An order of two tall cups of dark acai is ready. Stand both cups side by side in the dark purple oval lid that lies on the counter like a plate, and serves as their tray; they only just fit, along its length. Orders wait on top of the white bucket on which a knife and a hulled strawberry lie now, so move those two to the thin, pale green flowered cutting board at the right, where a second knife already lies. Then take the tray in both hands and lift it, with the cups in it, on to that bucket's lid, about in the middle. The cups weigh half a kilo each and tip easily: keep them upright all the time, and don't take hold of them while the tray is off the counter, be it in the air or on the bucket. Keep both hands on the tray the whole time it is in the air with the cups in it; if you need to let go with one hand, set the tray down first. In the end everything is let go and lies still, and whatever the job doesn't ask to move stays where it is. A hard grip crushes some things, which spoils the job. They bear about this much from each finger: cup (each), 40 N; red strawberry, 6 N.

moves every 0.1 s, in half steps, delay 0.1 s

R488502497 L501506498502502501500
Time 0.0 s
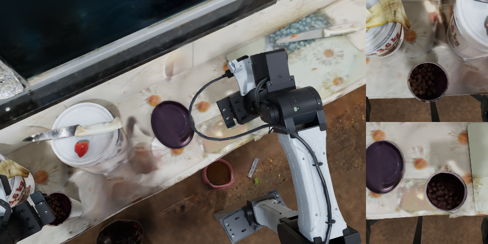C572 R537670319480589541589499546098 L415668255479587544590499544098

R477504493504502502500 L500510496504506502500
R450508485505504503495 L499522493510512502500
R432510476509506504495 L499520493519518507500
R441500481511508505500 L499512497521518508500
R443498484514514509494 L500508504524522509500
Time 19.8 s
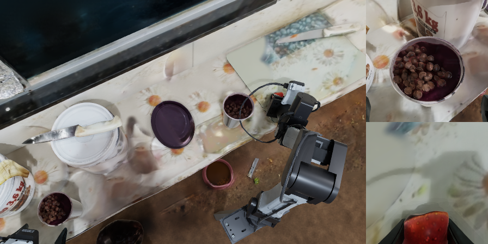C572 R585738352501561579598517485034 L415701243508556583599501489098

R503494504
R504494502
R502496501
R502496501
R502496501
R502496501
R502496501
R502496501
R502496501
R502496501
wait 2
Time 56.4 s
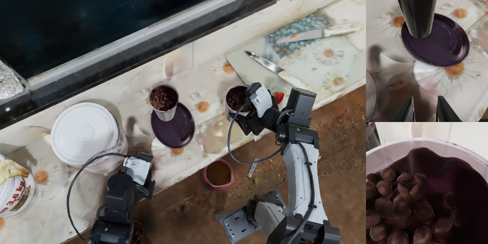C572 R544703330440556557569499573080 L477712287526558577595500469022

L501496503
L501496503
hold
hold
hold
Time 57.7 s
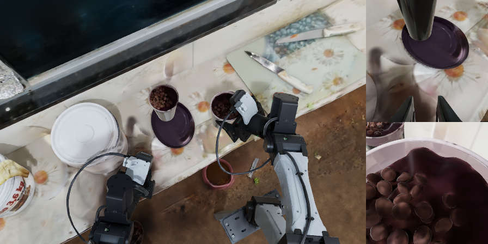C572 R529704322434555551561500579080 L477711288526557578595500469022

R443508484500506500500
R442506488503508499500
R445502490504508500500
R443500490506510501500
R442500497507512499500
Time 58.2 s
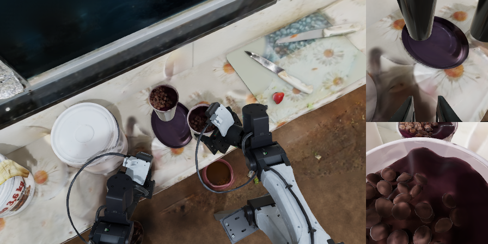C572 R514707314430556544555503583080 L477711288526557578595500469022

R450498503509512500500
R457500511511514501500
R466504521511518501500
R470506526511518501500
R476510528510516502500
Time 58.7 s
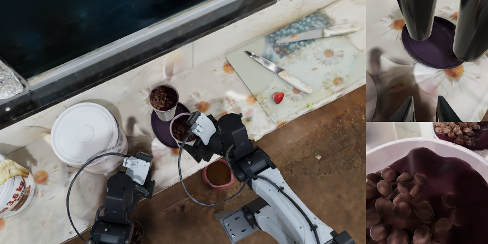C572 R504710309429557541552503585080 L477711288526557578595500469022

R486508533512516503500
R491506538514518502500
R490500535514516502500
R491496533516514503500
R494496532515514505500
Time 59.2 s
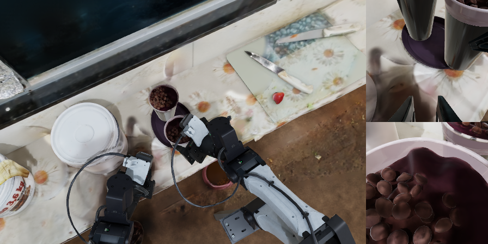C572 R500715309430558542554504584080 L477711288526557578595500469022

R498498532514514504500
R500500529513514502500
R503502526511512501500
R504502524511512501500
R505502522509512500500
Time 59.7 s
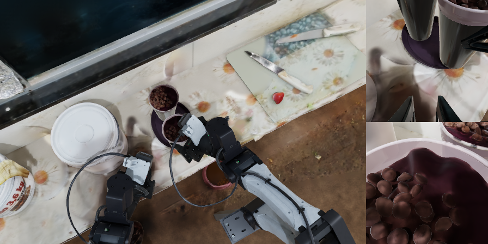C572 R499715311429555544554503584080 L477711288526557578595500469022

R508502521507512499500
R508502520507512499500
R508502520507512499500
R507502519506512496500
R508502517506510496500
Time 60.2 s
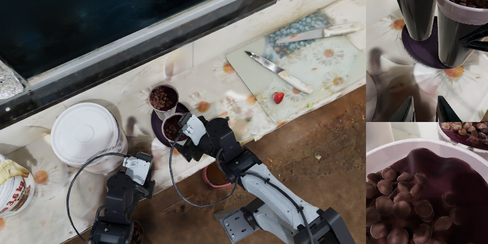C572 R499715312430554546556502583080 L477711288526557578595500469022

R506502512504508497500
R506502507
hold
hold
R497496496
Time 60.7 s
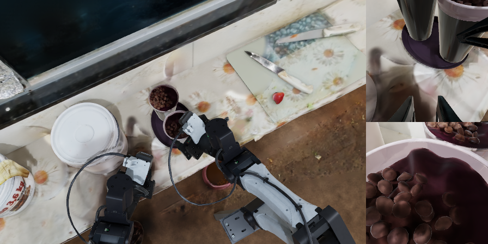C572 R500716314433555550559499581080 L477711288526557578595500469022

R497496496
R497498496
R496498498
R496500500
R495502502
R495506502501498503500
R492510503
R492510503
R495510502
R496508500
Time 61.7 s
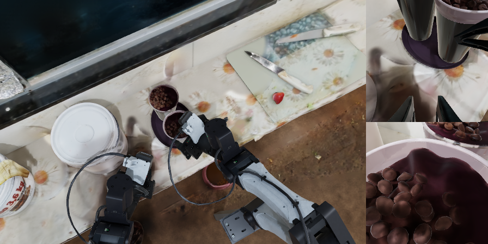C572 R499717315433554550559499581080 L477711288526557578595500469022

R496506500
R496504498
R496504498
R496502498499498502519 L500502500501496498500
R496502498499498502519 L501504503500494496500
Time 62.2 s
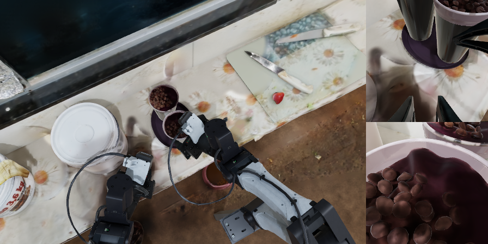C572 R499717315432553551559499581083 L477711288526557578595500469022

R500510496496498498512 L502508505499484488500
R508528488488500492500 L505508509500476482500
R517532484486500491500 L508514511499466475500
R523530480487500490500 L508516515498460471500
R539524470486502491500 L505520518498454468500
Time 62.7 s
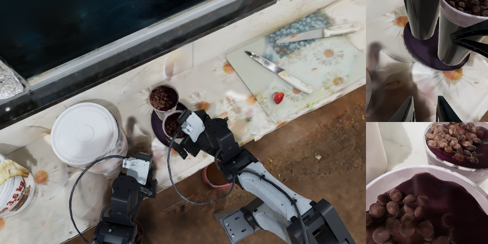C572 R497714316429548551558498582098 L478713288521557580598491481022

R554520461486500491500 L501518521498450466500
R580530463479500492500 L500516522499448464500
R594546465469498490500 L500516520501448465500
R570556465468496487500 L497510516502460472500
R561566478460492490495 L496508518503462475500
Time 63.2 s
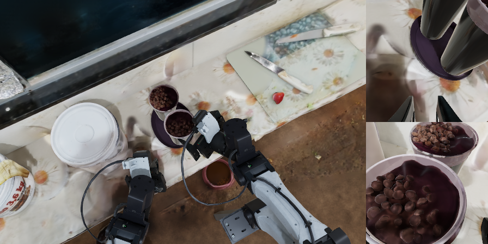C572 R508711315429547553560501580098 L480717290511557582597474505022

R558566494456488495495 L497510521502460472500
R554554503460490496490 L500512518501466479500
R535538519462486502490 L500510524502466477500
R515530525463482504490 L501502531505464476500
R512530535462486506490 L502500534505466476500
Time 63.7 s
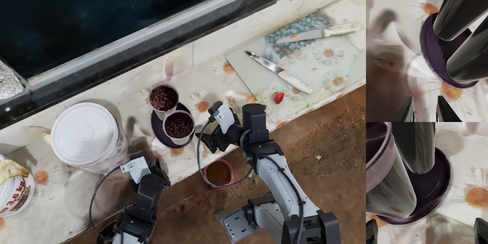C572 R519719320430558541560516579084 L480721291501558581590463525022

R503534541460488505490 L503504535505466476500
R488532539457488506490 L503506537505466476500
R482532542456490508490 L503510537505466476500
R474532541455492507490 L503510537505466476500
R466534535450494507490 L503510537505464476500
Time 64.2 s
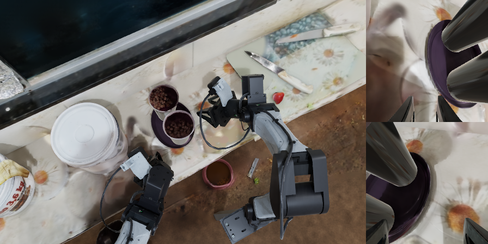C572 R518723336426562528555532577065 L481724296494559580577452541022

R459534529448494506490 L503512535502466477500
R455534516450494507490 L503514535501468479500
R458536500451496506490 L500518529500470480500
R463534489454498505490 L498522523498474486500
R470532484458498504490 L499522517498478490500
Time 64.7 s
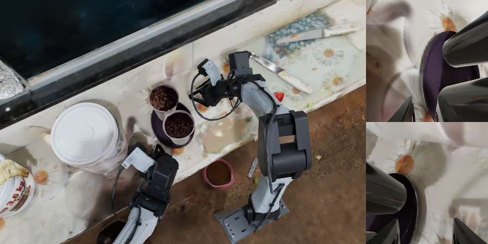C572 R510726349423562515551546573046 L482726302488559579561441553022

R482526478463500503490 L499518511498484495500
R484526473468500502490 L499518511498486495500
R485528471469500501490 L498518513497488496500
R482528472471498502490 L499518517497490496500
R483530474471498500493 L498520514496490498500
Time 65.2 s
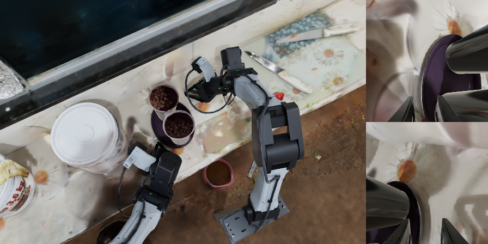C572 R505728351422562509550553568027 L482729305485560578553438558022

R489528473473498501500 L497518512496492498500
R491528467476498500500 L497518512497492501500
R493528463478500500500 L496520514497494501500
R497526465478500500500 L497516512
R499526464479498499500 L498512510
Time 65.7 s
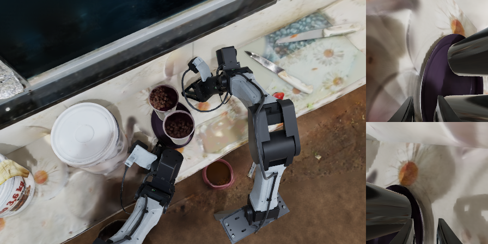C572 R502730351422562507550555567022 L483731306484562577550438560022

R501526465479498499500 L498506508
R503526466480498500500 L498504508
R503526466479498499500 L498506508
R503526466479498499500 L498506508
R503526466481498498500 L499506506
R503522470483498499500 L498504504
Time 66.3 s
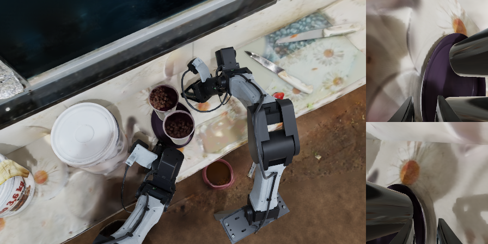C572 R503731349422562504550558564022 L483732307484562577550438560022

R503512479489500499500
R500504491
hold
hold
R499496502
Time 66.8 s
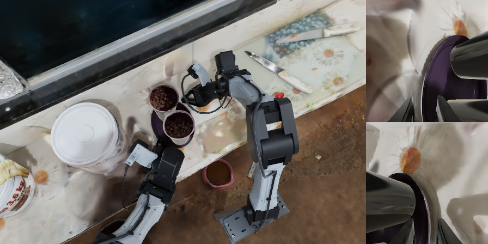C572 R503733346422562501550561561022 L483732307482562577550438561022

hold
hold
R501496503
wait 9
R499498502 L500500500
L497500501
R496502503 L497504501
R495504502 L496506503
R493510497 L499510506
R490516493 L500514509
R488520488 L503516512
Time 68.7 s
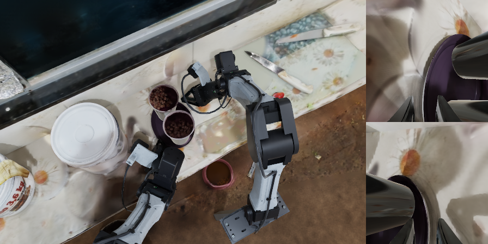C572 R502734346422562502550561562022 L483733308482562577550439561022

R487520490 L507516514
R490518493 L506510512
R491516496 L506508512
R493516497 L507506512
R491518496 L507508512
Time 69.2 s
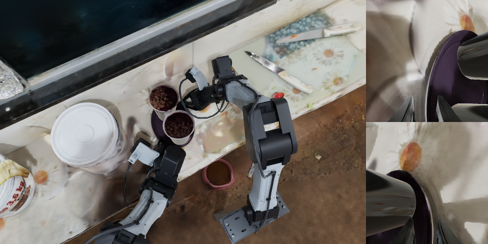C572 R500737344421562501549562561022 L483737310482562576550439561022

R492516494 L506510510
R493516497 L506508507
R496512498 L505504504
R499510502 L502504501
R499508502 L499504497
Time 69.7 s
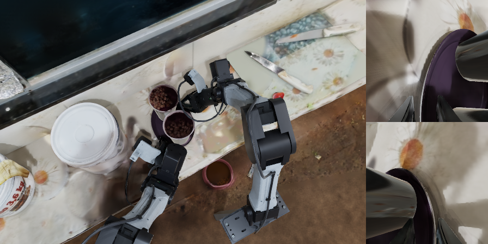C572 R499738343421561501549562562022 L484738312482561577550438561022

R499508502 L499504497
R500510500 L499504497
R500510500 L499504497
R500508500499498497479 L499504497499500502478
R500510500499498497479 L499504497499500502478
R499506497498498499493 L498502499499500502493
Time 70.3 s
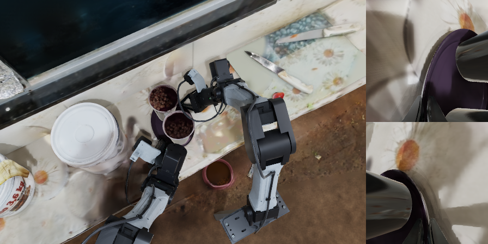C572 R500739344422563503551559562002 L484738311482562577550439561003

R496500494
R496500494
R496500494
R495500496
R495500496
R495500496
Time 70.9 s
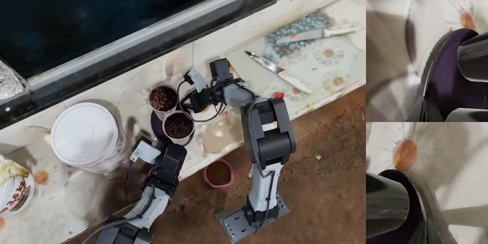C572 R500739344422563503550559563002 L484738311482562577550439561003

R495500496
R495500496
R497500496
R497500496
R497500496
R497500496
R497500496
R497500496
R497500496
R497500496
R497500496
R497500496
R499494497 L500494500
R503488499500500500499 L500490500
R503474499 L503476499
R504460500 L504462500
R507446499 L504446500
R509430500 L504432500
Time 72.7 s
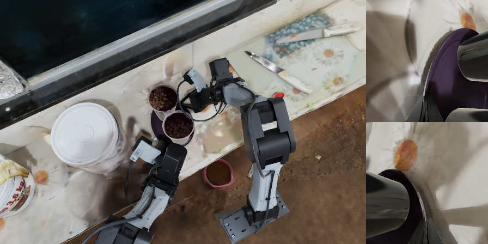C572 R500739344423564502550559563002 L484738311481563576551440562003

R511418501 L506420501
R511406505505502504499 L507408508507500499498
R510400511511502505499 L505408513512498499498
R508398517514502507499 L505408518514498498498
R507402519516502508499 L504414520518498500498
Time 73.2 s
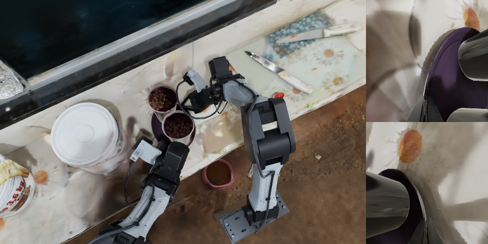C572 R500737341425566497551562559002 L485735309482568571551445566003

R506410520516502508499 L503420521518498500498
R506414520516502508499 L503426521519498498498
R506416520518504509499 L502426523519498498498
R505414522517504510499 L502424523521498499498
R505416522517504510499 L502424523521498499498
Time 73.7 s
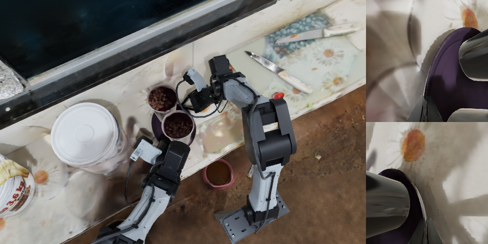C572 R501736341425566496552562559002 L485734308481568571551445566002

R503420521517502510499 L502430523521498499498
R500434520515502510499 L502442523519498498498
R499456515512500508499 L502460519512498497498
R498480510507500508499 L503478512509498495498
R497494505504500506499 L503490508507498494498
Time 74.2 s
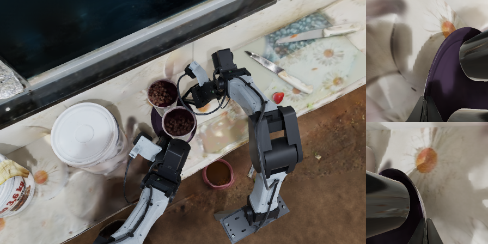C572 R501726343424565501551559562002 L485726310481564575553443563002

R496498503 L504494506505498494498
R496498503 L502494505505498494498
R497500501 L502496505505498494498
L505496504504498495498
L505496503503500495498
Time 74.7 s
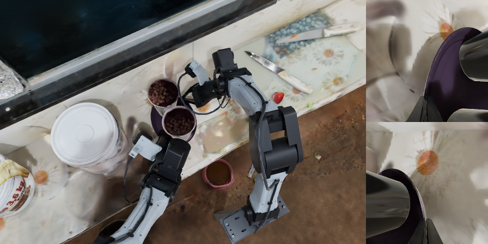C572 R501725343423564501551559563002 L485726311480563575553442562002

L505498503503500495498
R498504499 L505498503503500495498
R498504499 L505498503
R499504497 L505498503
R501504498 L505498503
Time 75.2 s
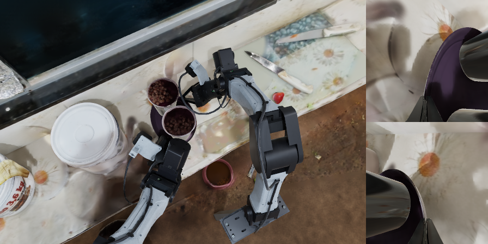C572 R501725343422563502550560562002 L485726311480563575552442562002

R501500498 L506492501
R501494498 L504486500
R502480496 L504472500
R502466496 L503458499
R503446495 L504436497
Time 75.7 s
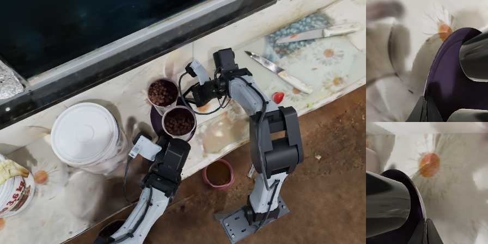C572 R501724343422562502550560562002 L485725311480563575552441562002

R503432495 L502418496
R500416496 L504400497
R501406494 L502390496
R502404492 L501386494
R501404489 L500386491
